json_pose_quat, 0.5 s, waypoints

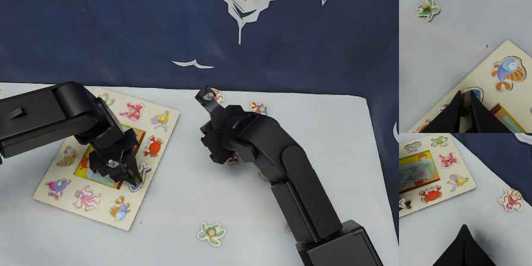R 458 -22 80, 45 54 -71, 76 -65 0, 0. L 367 119 32, -40 -44 -80, -51 84 -21, 11. Camera 96 -21 747, 47 1 -88, 3 -100 0
{"right": {"position": [0.458, -0.022, 0.080], "rotation": [0.161, -0.839, -0.388, -0.345], "gripper": 0.000}, "left": {"position": [0.367, 0.119, 0.032], "rotation": [0.261, 0.224, -0.922, 0.176], "gripper": 0.011}}

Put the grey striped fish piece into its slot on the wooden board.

{"right": {"position": [0.458, -0.022, 0.079]}, "left": {"position": [0.361, 0.121, 0.026], "rotation": [0.265, 0.226, -0.922, 0.172], "gripper": 0.026}}
